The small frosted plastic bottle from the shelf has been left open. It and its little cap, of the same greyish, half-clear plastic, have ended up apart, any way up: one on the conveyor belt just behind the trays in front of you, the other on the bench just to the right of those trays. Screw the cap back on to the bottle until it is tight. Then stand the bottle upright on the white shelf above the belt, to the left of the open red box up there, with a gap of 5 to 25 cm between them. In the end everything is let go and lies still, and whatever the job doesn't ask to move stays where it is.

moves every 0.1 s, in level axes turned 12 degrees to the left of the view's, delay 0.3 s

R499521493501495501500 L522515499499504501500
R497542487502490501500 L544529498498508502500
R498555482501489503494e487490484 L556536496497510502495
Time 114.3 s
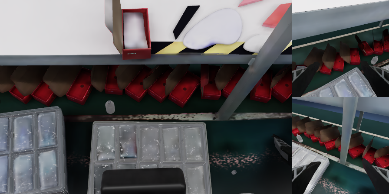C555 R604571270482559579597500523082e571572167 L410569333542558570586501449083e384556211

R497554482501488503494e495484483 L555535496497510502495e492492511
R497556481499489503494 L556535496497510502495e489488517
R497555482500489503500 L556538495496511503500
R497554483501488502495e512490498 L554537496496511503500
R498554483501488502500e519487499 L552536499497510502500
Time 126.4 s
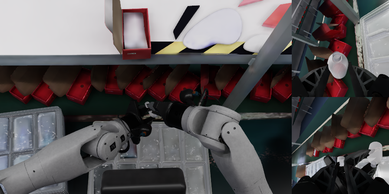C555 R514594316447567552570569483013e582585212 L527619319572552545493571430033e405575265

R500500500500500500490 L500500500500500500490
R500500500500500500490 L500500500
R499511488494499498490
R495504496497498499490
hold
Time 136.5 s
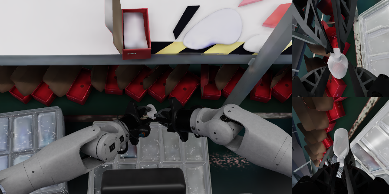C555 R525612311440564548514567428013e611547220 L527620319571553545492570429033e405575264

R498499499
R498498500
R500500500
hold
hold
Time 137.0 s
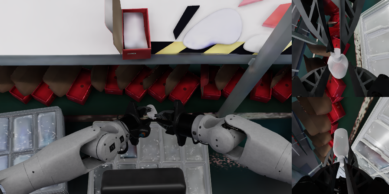C555 R525612311439558554500568427013e611546217 L527620319571554545492570429033e405575264

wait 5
R500500500500507506490
R501500500500513511490
R501500499500515514490
R501500499500515514490
R501501499499515514490
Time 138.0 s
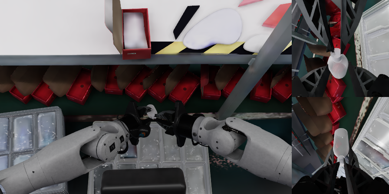C555 R525612311439555558492568427013e611548214 L527620319571553545492570429033e405575264

R500500499499515514490
R500500499500516515490
R500500499500516515490
R500500500500515514490
R500501501500515514490
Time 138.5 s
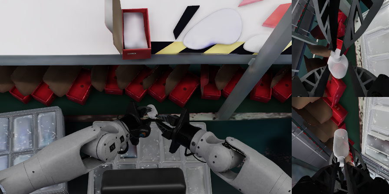C555 R525612311445540573457562434013e603561200 L527620319572553545492570429033e405575264

R500501500500515514490e465525472
R501500500500515514490e460524471
R501499500500515515490
R501500501500515514490
R501501501501515514490e453518478
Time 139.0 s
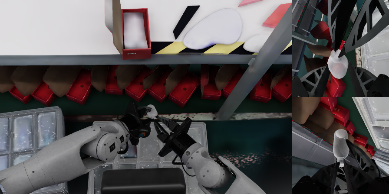C555 R525613311459528587427547450013e589572187 L527620319571553545492570429033e405575264

R501500501501515514490e445517476
R502500500500516515490
R502500500500515514490
R501500500500509508490e468504491
R501500501500503502490e480502494
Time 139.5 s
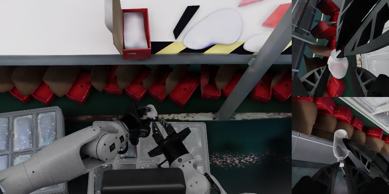C555 R525613311477518596407526473013e568581176 L527620319571553545492570429033e405575264

hold
hold
R500500500
hold
hold
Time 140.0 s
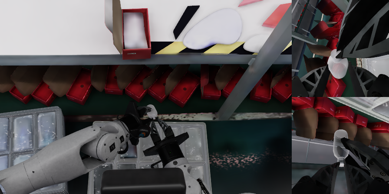C555 R525613311486517598403517483013e556583173 L527620319571553545492570429033e405575264

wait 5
R500500500500505505490
R500501499500511510490
R500501499500514513490e449499491
R500501499500508508490e468499495 Le499500500
R501501499500502503490e500500500 Le499500500
Re517502504 Le499500500
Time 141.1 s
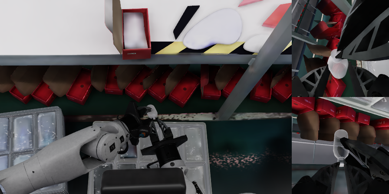C555 R525613311494515599401509493013e552583172 L527620319571553545492570429033e405575264

Re517502505 L500499502e499500500
Re517502506 L500499502e499500500
Re517502506 L500499502e499500500
Re519502507 Le499500500
Re519502507 Le499500500
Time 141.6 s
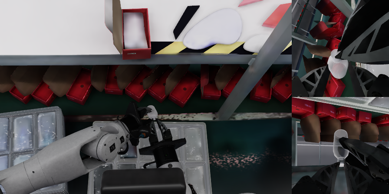C555 R525613311498515599400504497013e549583172 L527621318572554545492570429033e405575264

R500500500500506505490
R500500500500506505490
R500501499499502503490
hold
hold
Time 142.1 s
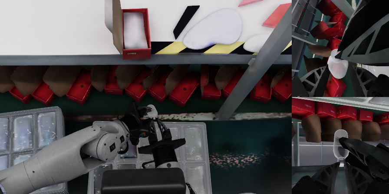C555 R525613311501515599400501501013e552584173 L527620319571553545492570429033e405575264

R500500500
hold
hold
hold
hold
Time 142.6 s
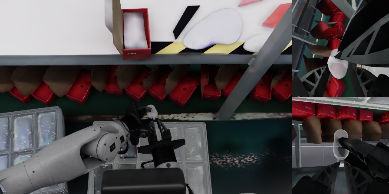C555 R525613311502516599400499502013e550584173 L527620319571554545492570429033e405575264

Re496500499
Re495500499
hold
hold
hold
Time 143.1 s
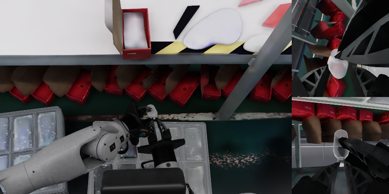C555 R525613311502516599400499502013e551584173 L527620319571554545492570429033e405575264

L500500500500498497490
L500500500500495494490
L499501500500493493490
L500501499499492493490
L500500500500500500490
L500500500500500500490
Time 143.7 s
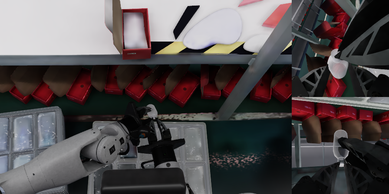C555 R525613311502515599400499502013e550584173 L527620319572549549499571429033e405576262

hold
hold
hold
hold
L500499501500497497490
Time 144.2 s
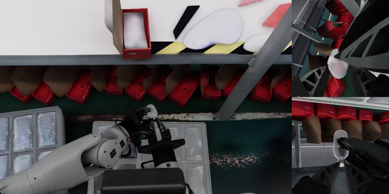C555 R525613311502516599400499502013e550584173 L527620319572547551504571429033e405578260

L501499501500494494490
L501500500500496496490
hold
hold
hold
R500500500500500500514
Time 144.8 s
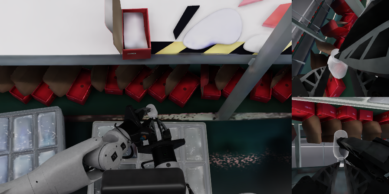C555 R525613311502516599400499502013e550584173 L527620319571543555512570430033e406579257

R500500500500500500511
R500500500500500500509
hold
hold
hold
hold
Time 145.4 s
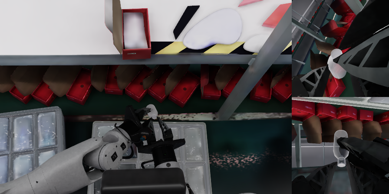C555 R526613311502516599400499502023e550584173 L527620319571543555512570430033e405579257

hold
L494500508497499500490
L488500516495499500490
L469484518492497500490
L454469513488495499490
L450458509488495499490
L452458505488496500490
R514497495500495500486 L455454503489497500490
R528494490500491500486 L457452502490497500490
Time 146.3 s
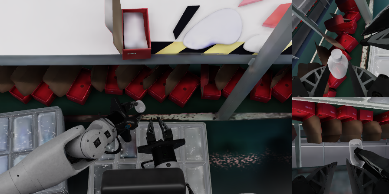C555 R526613311502516599400499502023e549583172 L515612324570551550516557420033e397571257

R541493487500492499500 L458452502491497500490e474457488
R542494487500492499507e444490492 L458452502491496501490e477452487
R543493487500492499516e440499509 L459454501490496501490
R544493487500493499513 L459454501490497501490
R544492489500493499513 L461453502490497501490
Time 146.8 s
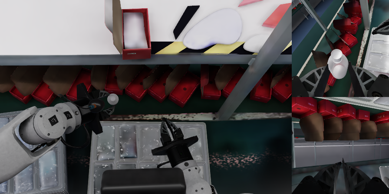C555 R534610308487515598401499487010e540580168 L494589324569559542521538410033e382548253

R542492490500492499509e475522546 L460456505490497505490e509397481
R529495495500496499505 L464449510491496505490e509447480
R515498501 L475441513492496501490
Re493501507 L484438515493496500490
Re493500506 L487439516493496500490
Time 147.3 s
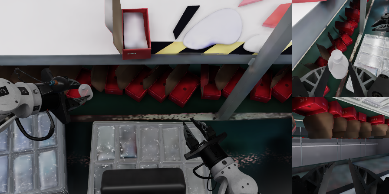C555 R551607302470515594405499470031e520584179 L476565323568567531526518405033e379505247

L491452522494498500490
L492465530494498500490
L494485542496498501490
L496497552
L497508553e527490544
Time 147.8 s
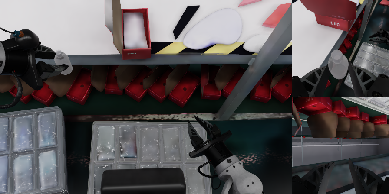C555 R554606302471515594404500470031e518586183 L469535333567570524531503405033e385491250

L498511552e527497545
L499519532
L500525514
L501516503
L500506501
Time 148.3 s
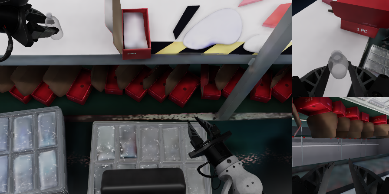C555 R553606302471515594404500470031e518586183 L467535355567570525532503405033e396485264

hold
hold
L501503500
L501505500
L501505499
L500505500
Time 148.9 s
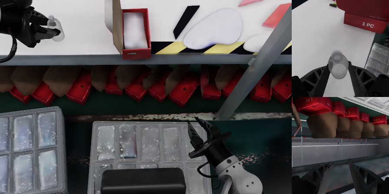C555 R553606302471515594404500470031e518586183 L467540358566571524532503405033e397486267

L500506500
L500507500
L500507499
L500506499
L500507500
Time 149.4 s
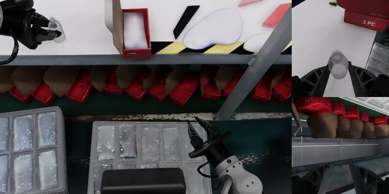C555 R553606302471515594404500470031e518586184 L467543358566571524532503405033e397486268

L500500500
L500500500500500500490
hold
hold
hold
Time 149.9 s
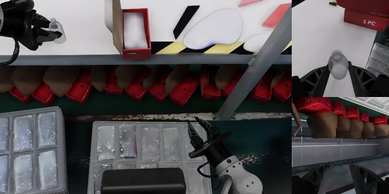C555 R553606302471515594404500470031e518586184 L467543358567570525532503405033e396487268

L500500500499500500528
L500500500498500501528
L500500500499500501524
L501499500500501500505
L493491497
L485483495
L477473494
L473468492
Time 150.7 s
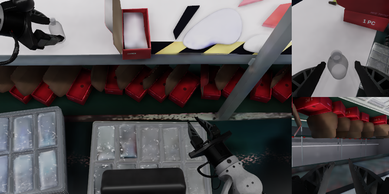C555 R553606302471515594404500470031e518586184 L467543357567571523531502405060e397486268

L476471494
L481476496
L489488498
L495495500
hold
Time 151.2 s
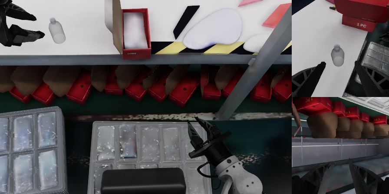C555 R553606302471515594404500470031e518586184 L456530353567571523530502405060e394485262

hold
hold
hold
hold
hold
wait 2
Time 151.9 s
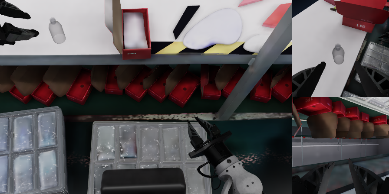C555 R553606302471515594404500470031e518586184 L455529353567571523531502405060e393485261

hold
hold
hold
hold
hold
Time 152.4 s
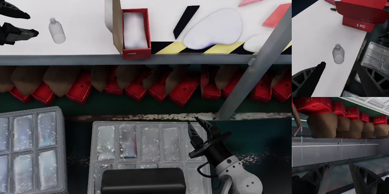C555 R553606302471515594404500470031e518586184 L455529353567571523531502405060e393485261

done
